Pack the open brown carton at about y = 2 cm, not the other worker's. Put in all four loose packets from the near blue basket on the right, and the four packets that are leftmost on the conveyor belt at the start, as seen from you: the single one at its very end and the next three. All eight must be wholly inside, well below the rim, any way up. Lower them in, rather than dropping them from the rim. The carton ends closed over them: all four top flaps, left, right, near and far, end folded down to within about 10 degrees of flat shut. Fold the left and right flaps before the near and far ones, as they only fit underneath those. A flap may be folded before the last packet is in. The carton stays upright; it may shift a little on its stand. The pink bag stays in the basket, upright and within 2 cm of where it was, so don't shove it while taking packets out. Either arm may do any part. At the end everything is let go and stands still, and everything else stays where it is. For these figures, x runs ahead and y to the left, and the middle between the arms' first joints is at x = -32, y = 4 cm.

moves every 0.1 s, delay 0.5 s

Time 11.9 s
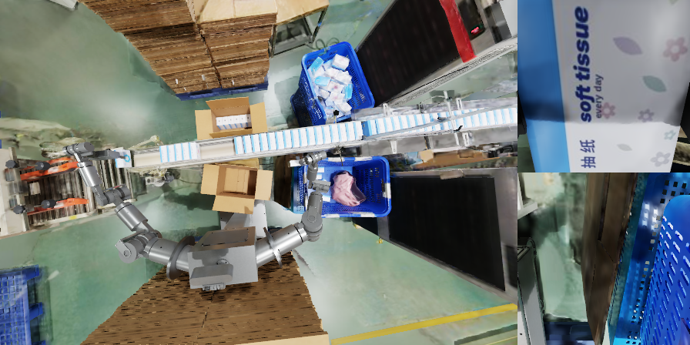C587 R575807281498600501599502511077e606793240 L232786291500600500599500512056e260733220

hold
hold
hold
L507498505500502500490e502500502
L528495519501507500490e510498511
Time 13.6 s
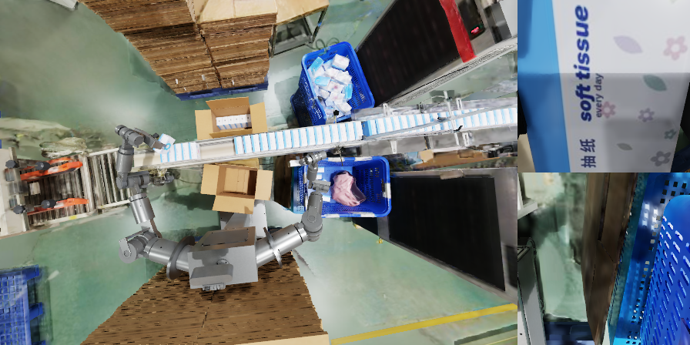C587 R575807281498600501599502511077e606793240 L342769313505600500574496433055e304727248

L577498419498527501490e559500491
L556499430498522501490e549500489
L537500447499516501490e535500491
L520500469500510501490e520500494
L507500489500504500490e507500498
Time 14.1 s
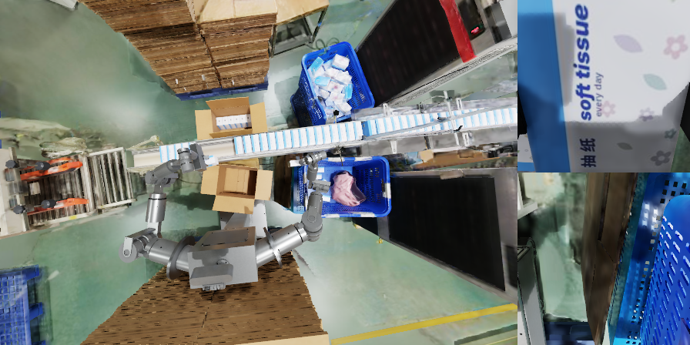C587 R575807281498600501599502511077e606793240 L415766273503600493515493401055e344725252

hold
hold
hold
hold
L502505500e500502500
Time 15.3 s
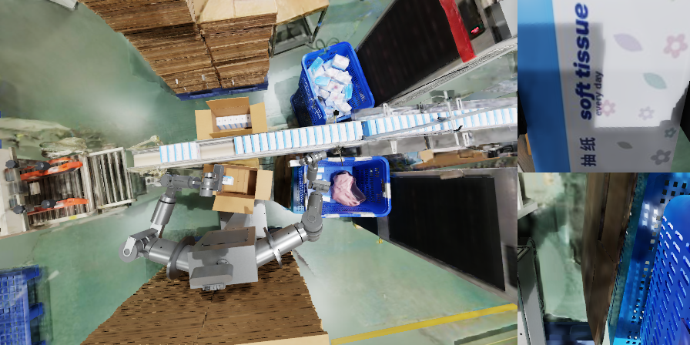C587 R575807281498600501599502511077e606793240 L436774250500600491492491401055e363729248

L492596488e496533492
L487594484500502502490e497532491
L483587480499503501490e497530490
L481576478499503501490e495527491
L481563479499503501490e497522492
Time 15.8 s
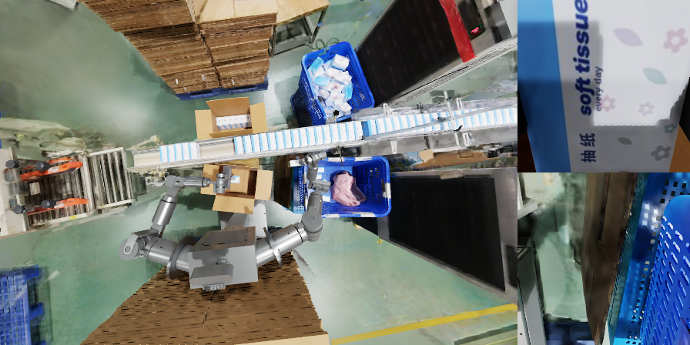C587 R575807281498600501599502511077e606793240 L441820249501600493496493400055e361743245

L484546482e497516494
L489526489499502501490e498509496
L496509496e500504498
hold
hold
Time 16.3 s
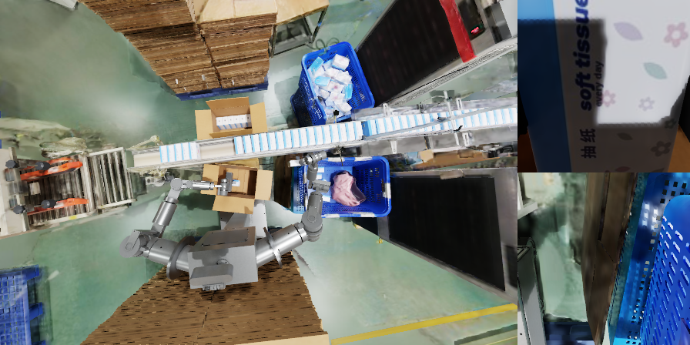C587 R575807281498600501599502511077e606793240 L433865239500600492491492401055e359757241

hold
hold
L500506500
L500512499
L500513498
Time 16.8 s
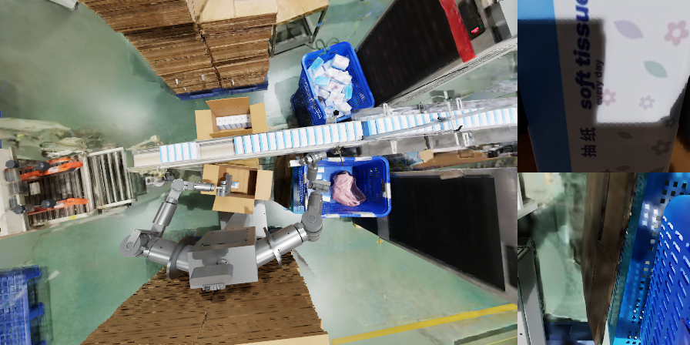C587 R575807281498600501599502511077e606793240 L431871237499600491489491401055e359762239

L500513499
L499513499
L499508499
L500502500500500500514
L500500500500500500510
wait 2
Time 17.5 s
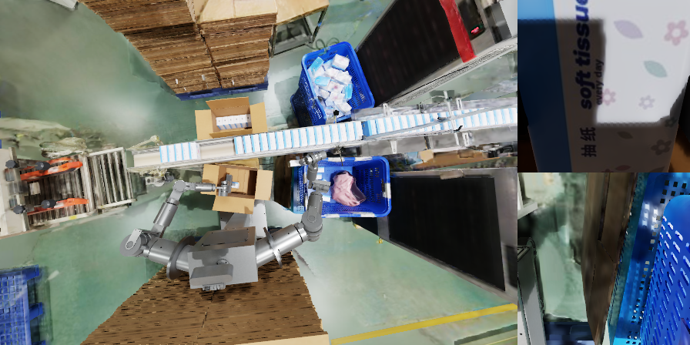C587 R575807281498600501599502511077e606793240 L431878236499600491489491401055e360764238

hold
hold
L500494501
L500488501
L500487502
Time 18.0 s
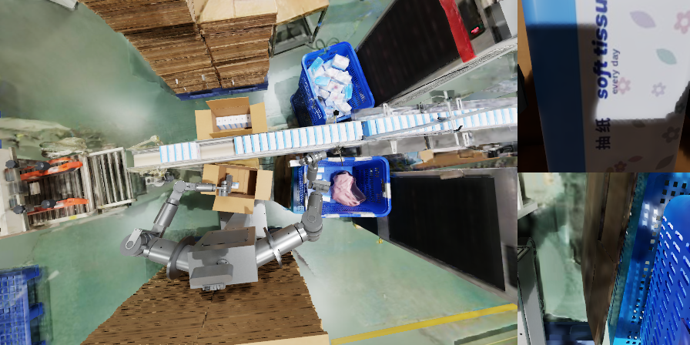C587 R575807281498600501599502511077e606793240 L431879236499600491489491401066e360765237

L500487502
L501486502
L501486502
L500486501
L500488501
L501495501
L501499501
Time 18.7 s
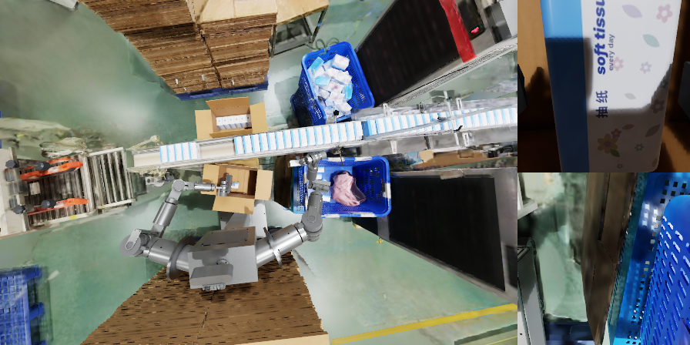C587 R575807281498600501599502511077e606793240 L430872237499600491489491401066e359761240

hold
hold
L503484506501499500500e499491504
L509443520502497499500e497468514
L513398531503497499500e495442522
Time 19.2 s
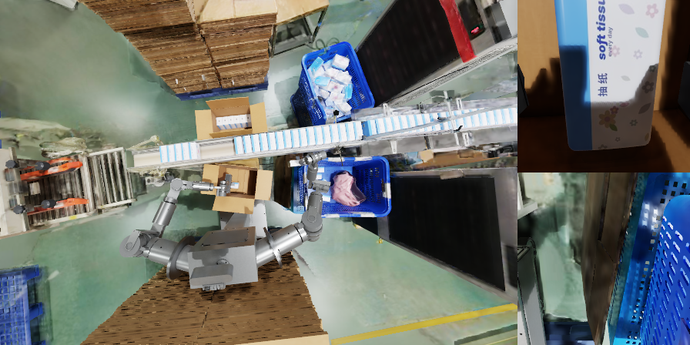C587 R575807281498600501599502511077e606793240 L431867237499600491489491401066e357754243

L511369531504499499500e493426522
L505365520505501498500e491423516
L497385509506503499500e490433509
L496429503504503500500e494457503
L499474500e498484501
L500495500
hold
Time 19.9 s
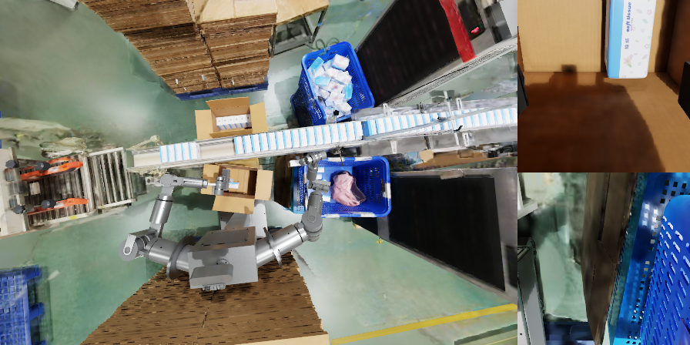C587 R575807281498600501599502511077e606793240 L434813248500600496492496400066e355733249

hold
hold
L500498503500498499500e497501501
L498493511500494497500e490506502
L494487523498489494500e480512504
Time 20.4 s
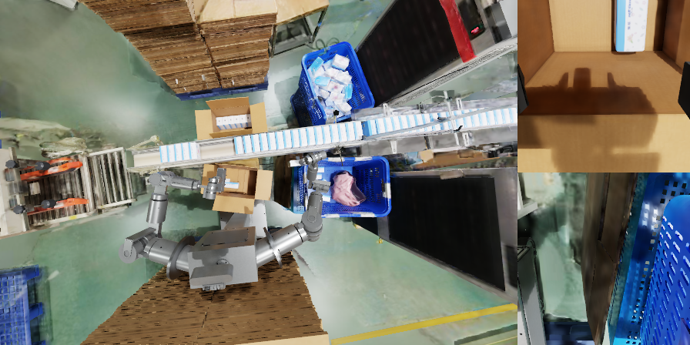C587 R575807281498600501599502511077e606793240 L433795249500600500489500401066e352718252

L488482534497484492500e470517504
L478478544496480491500e463522503
L466477552495476489500e455526501
L450480559494471489500e448529498
L433484561493468489500e445531494
L418489558492466490500e442533489
L403495553490464491500e443532484
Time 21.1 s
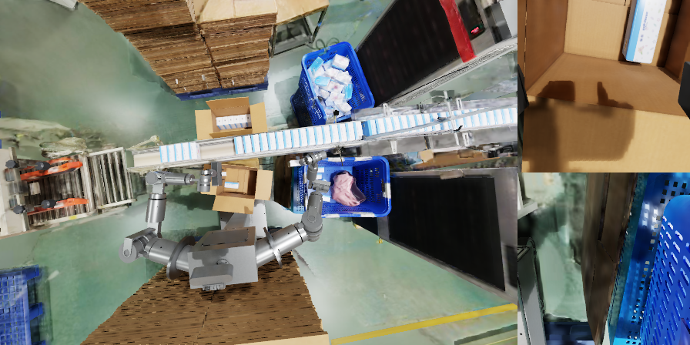C587 R575807281498600501599502511077e606793240 L428786264512599497514496401066e339725252

L392502543489464491500e442531478
L385508530489465492500e444529474
L384511517489467493500e448526471
L390513505489469493500e454521470
L399514496490472494500e459517470
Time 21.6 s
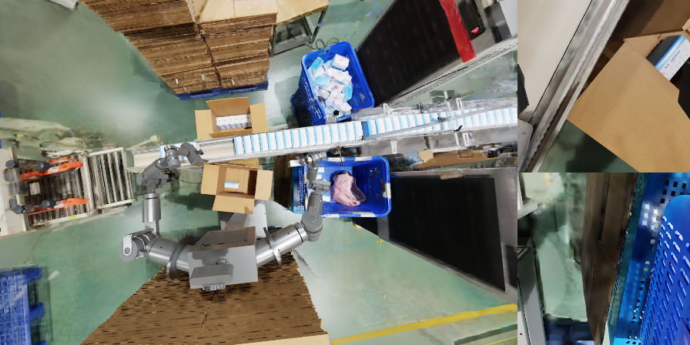C587 R575807281498600501599502511077e606793240 L388778297534594498566475430066e311741248

L412513489491476495500e466513473
L429510486492481496500e473509477
L450507488494487497500e482505484
L471504492497492499500e489503490
L491502497499497500500e496502496
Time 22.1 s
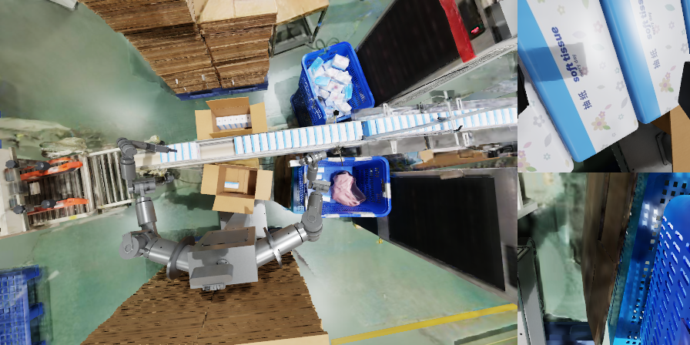C587 R575807281498600501599502511077e606793240 L326783305545589504589455487066e285754234

hold
hold
hold
hold
L500506500500500500531
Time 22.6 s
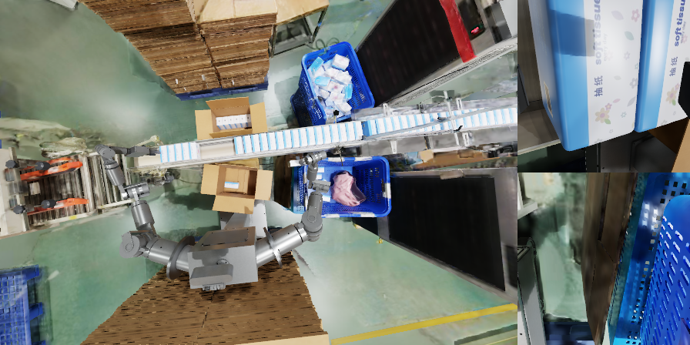C587 R575807281498600501599502511077e606793240 L303787300548587506587452511066e274758226

L500512500500500500531
L500513500500501500508
L500513500
L500514500
L500514500
L500514500
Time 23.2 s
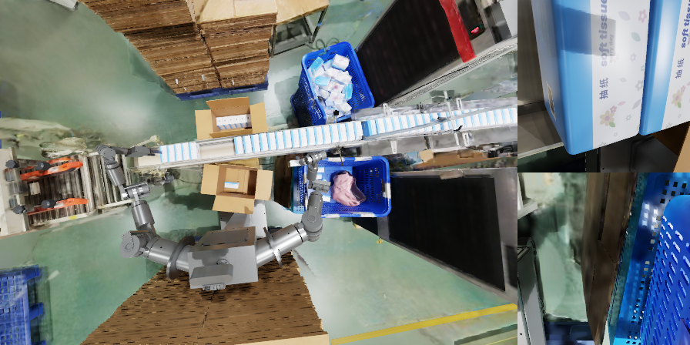C587 R575807281498600501599502511077e606793240 L303789300548587506587452511096e274759225

L500513500
L500510500
L500508500
L500505500500500500495
L499501500500500500495
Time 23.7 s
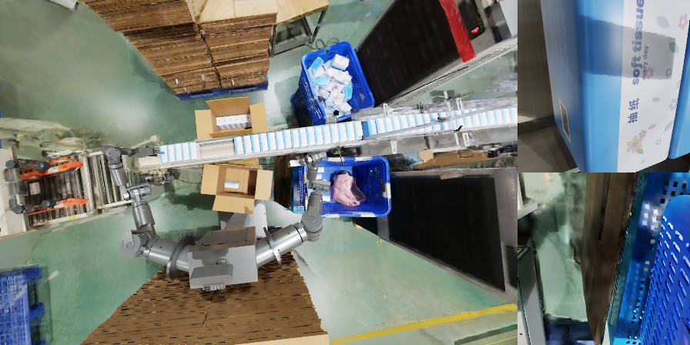C587 R575807281498600501599502511077e606793240 L303797300548587506587452510096e274761223

L499500500500500500493
L499500500500501500493
L499500500500501500493
L499500500500500500493
L499500499500500500493
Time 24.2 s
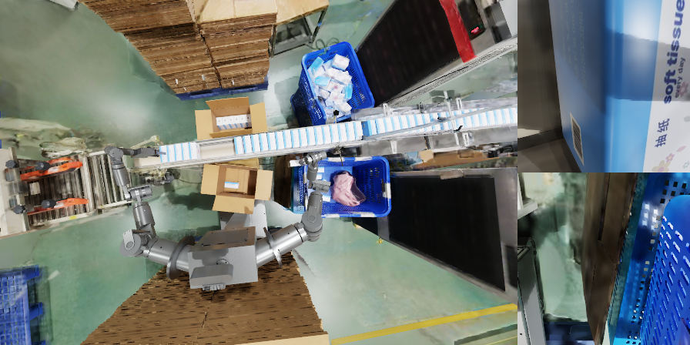C587 R575807281498600501599502511077e606793240 L303800300548587506587452511093e274763222

L499500500500500500493
L498501500500500500493
L498501500500500500493
L497500499500500500493
L496500499500500501493
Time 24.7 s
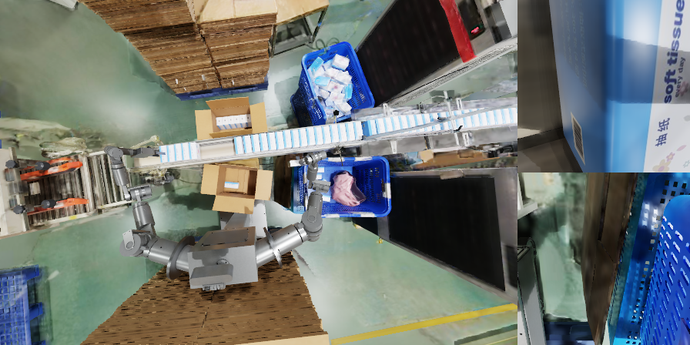C587 R575807281498600501599502511077e606793240 L303800300548587505587451510081e274763223

L496500499500500500493
L496500499500500500493
L496500500500500501493
L495501500500500500493
L495501499500500500493
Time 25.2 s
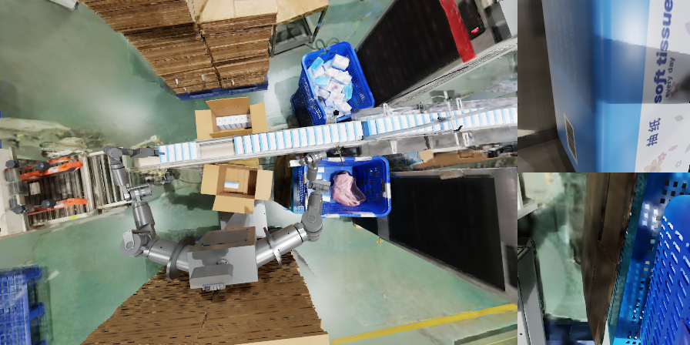C587 R575807281498600501599502511077e606793240 L302800300548587506587451510074e274762222

L495501499500500500493
L495495499500500500508
L496489500500500500510
L501490501499500508500
L506492501499500515500
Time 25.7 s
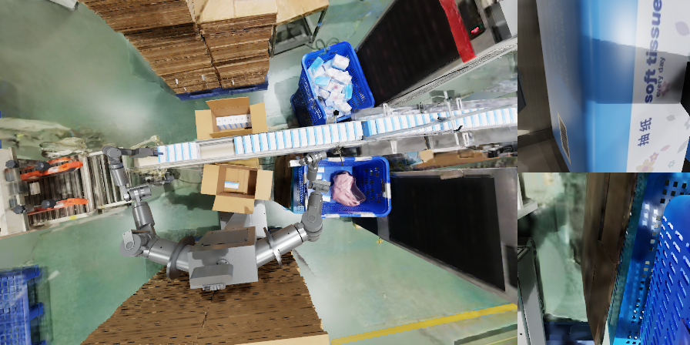C587 R575807281498600501599502511077e606793240 L300799300549587506587451510066e274762223

L508493501499501516500
L507493501498500516500
L508493502498500515500
L508493502498501515500
L508492502498501516500
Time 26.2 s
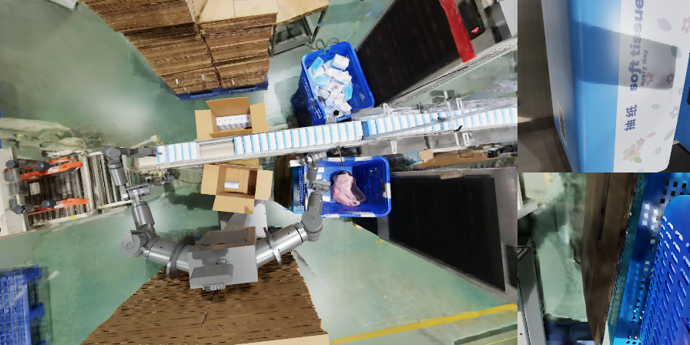C587 R575807281498600501599502511077e606793240 L300796300538592505592462511074e275759225

L508492502499500516500
L505495501500500508500
L502499500
hold
hold
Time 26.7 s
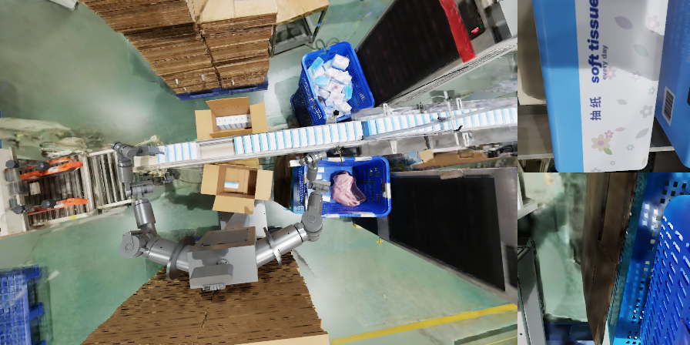C587 R575807281498600501599502511077e606793240 L303792300508600500599492511074e281756231

hold
L498506500
L496511499
L497508499
L499509500
L500513500
L499514499
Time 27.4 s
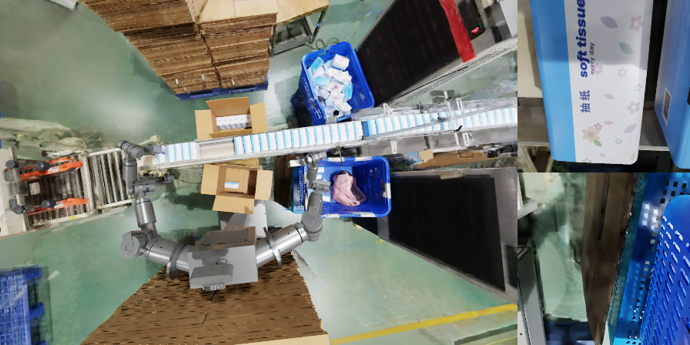C587 R575807281498600501599502511077e606793240 L304792300501600501599499511074e284755234

L499514499
L500514500
L500514500
L500513499
L500507499
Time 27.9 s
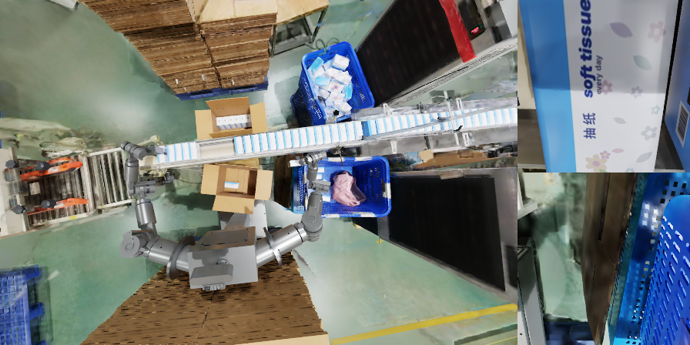C587 R575807281498600501599502511077e606793240 L303798300501600500599499512074e284758232

L500502500500500501473
L500500500500500501473
L500500500500500500491
L500500500500500500491
L500500500500500500491
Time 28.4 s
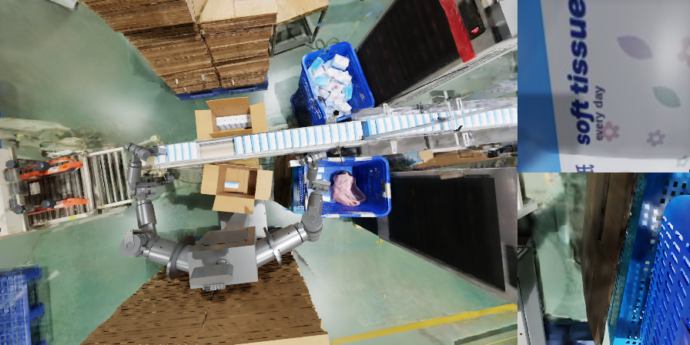C587 R575807281498600501599502511077e606793240 L303804300500600500599500511065e283761230

L500494500
L500488499
L500487499
L500487499
L500486499
L500486499
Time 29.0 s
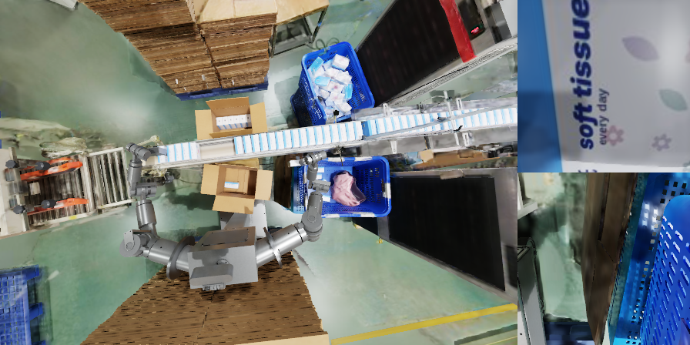C587 R575807281498600501599502511077e606793240 L303803300500600500599500511057e283760230

L501486499
L501486499
L500491500
L500491500
L500487499
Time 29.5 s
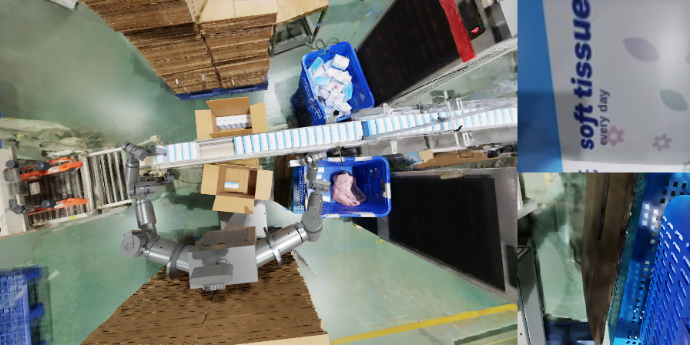C587 R575807281498600501599502511077e606793240 L303796299500600500599500511056e283758232

L500486499
L500486499
L501486499
L501486499
L500487500
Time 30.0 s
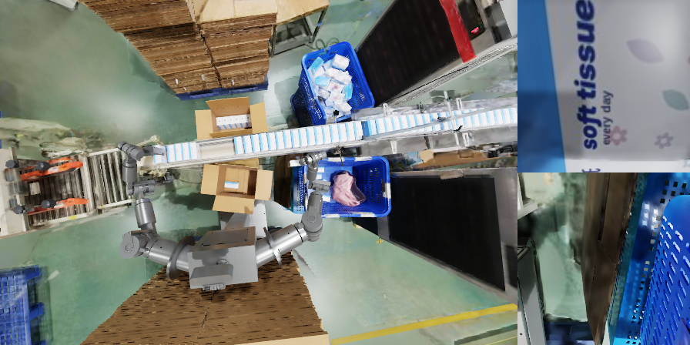C587 R575807281498600501599502511077e606793240 L303790298500600500599500511055e284755233

L500486500
L500491499
L500497500
hold
hold
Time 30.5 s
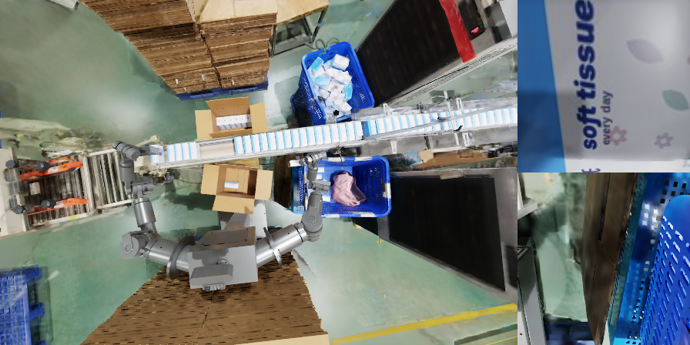C587 R575807281498600501599502511077e606793240 L304782298500600500599500511055e284752235

hold
L513499503500504500490e505498504
L547496510502516499490e520495513
L590493514504530499490e538491522
L627490507505541500490e555485528
L650489490506550500490e567480528
L660491467506555501490e577476525
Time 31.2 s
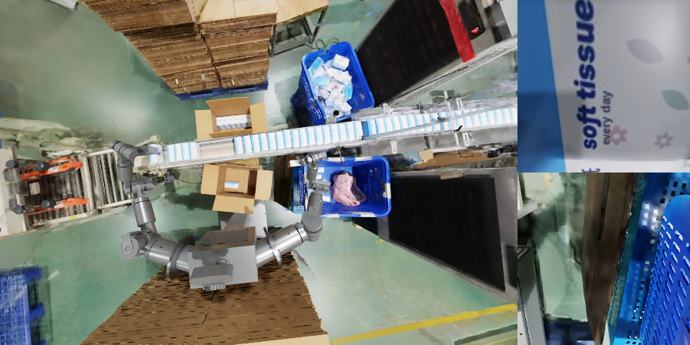C587 R575807281498600501599502511077e606793240 L306780298500600500600500509055e289749238

L655495443504556503490e582472518
L637500425503555505490e582470510
L610506416502550506490e575473501
L580511420501541506490e564476496
L552511435501531505490e548482494
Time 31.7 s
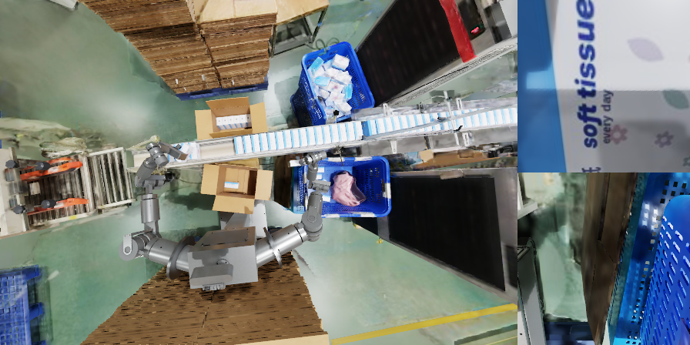C587 R575807281498600501599502511077e606793240 L377775294505600508573502432055e316741248

L527507461501518504490e528489495
L509502486500506502490e512495498
L501500499
hold
hold
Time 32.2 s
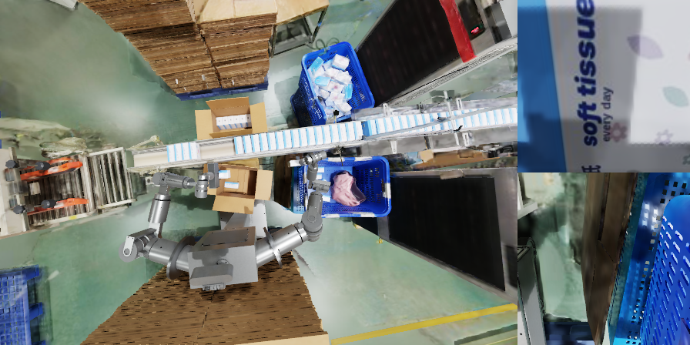C587 R575807281498600501599502511077e606793240 L431779253502600508495508400055e351728251

hold
L502505500e500501500
L506519500499499500490e502505499
L510536501498498500490e504509498
L512552501498498500490e505513497
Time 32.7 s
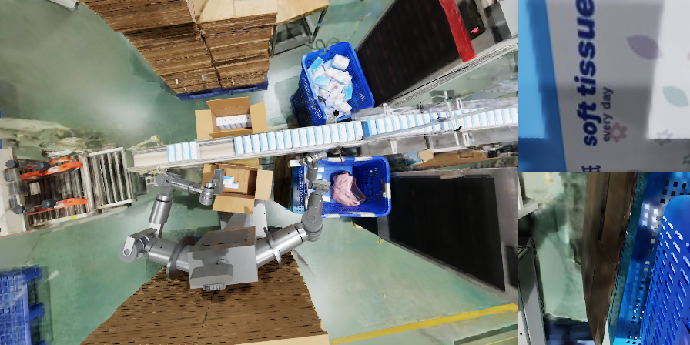C587 R575807281498600501599502511077e606793240 L433780249501600507490508401055e357727250

L511567502498498501490e507516496
L509577503498498501490e509519495
L505584504e510521494
L499587505e510523493
L492587505e510524492
L487583505501500501490e509524491
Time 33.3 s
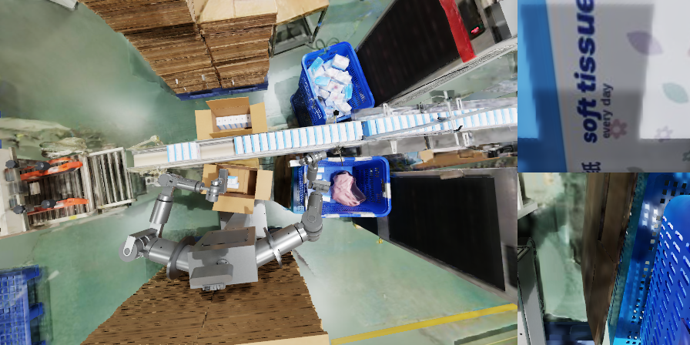C587 R575807281498600501599502511077e606793240 L439803250501600504493505400055e359732249

L484575505502501501490e508523491
L483565504502502501490e507520492
L483552503502503501490e505516493
L486537502502503501490e503512495
L491521501e501507497
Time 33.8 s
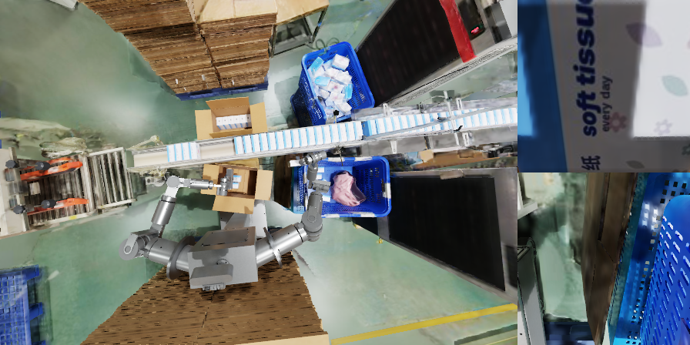C587 R575807281498600501599502511077e606793240 L439849253501600504494505400055e363743245

L496508500e500502499
hold
hold
hold
hold
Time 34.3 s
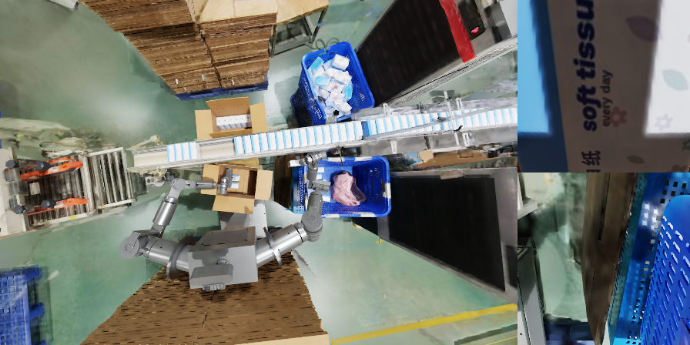C587 R575807281498600501599502511077e606793240 L432874255501600508490508401055e366751242

L500506500
L500512500
L500514500
L500513500
L500512500
L500508500
L500503499500500500514
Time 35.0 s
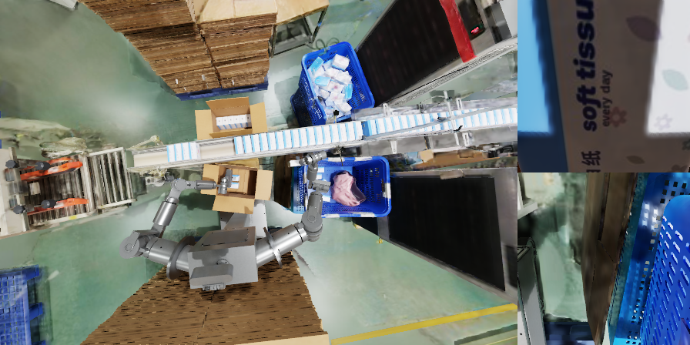C587 R575807281498600501599502511077e606793240 L432877255501600508490508401055e367753241

L500501499500500499510
hold
hold
hold
hold
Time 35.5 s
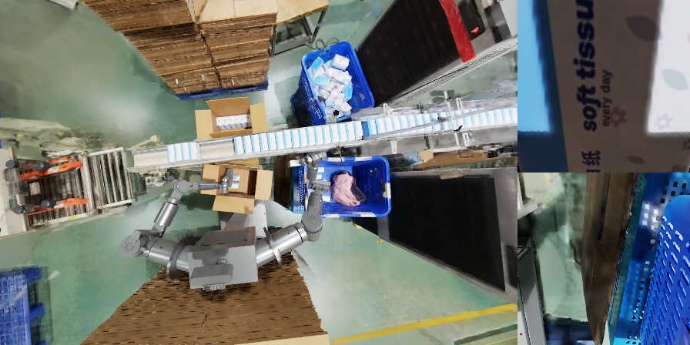C587 R575807281498600501599502511077e606793240 L432882255501600508489508401064e368757239

L500494500
L500488499
L500486500
L500486500
L500486500
L500486500
L500486499
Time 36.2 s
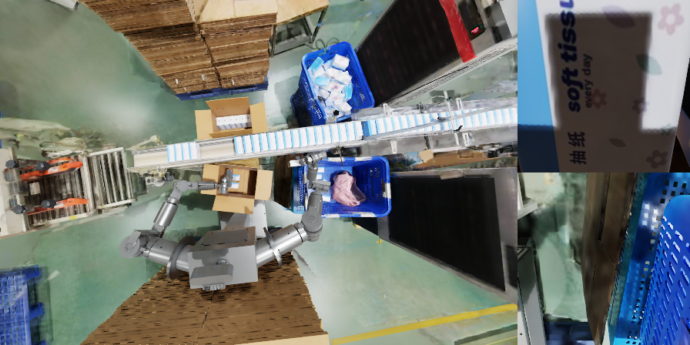C587 R575807281498600501599502511077e606793240 L432880255501600508490508401066e367755240

L500489499
L500495501
hold
hold
hold
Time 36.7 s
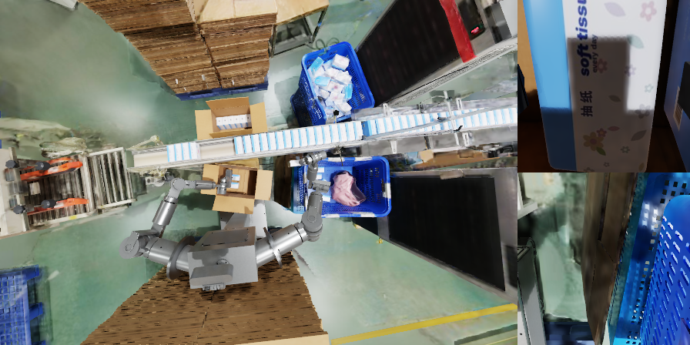C587 R575807281498600501599502511077e606793240 L432872254501600508490508401066e365750242

L504483499499499500500e499490503
L512440497496496499500e495464512
L517391490495494498500e488436518
L512361480495497499500e482419516
L500359469497502500500e480416509
L489382467500506501500e481427502
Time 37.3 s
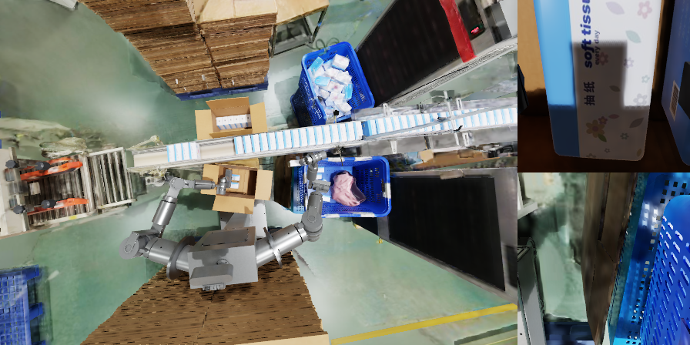C587 R575807281498600501599502511077e606793240 L432868254501600507490507401066e363742245

L488427479501505501500e487454498
L496474493e494483499
L500496499
hold
hold
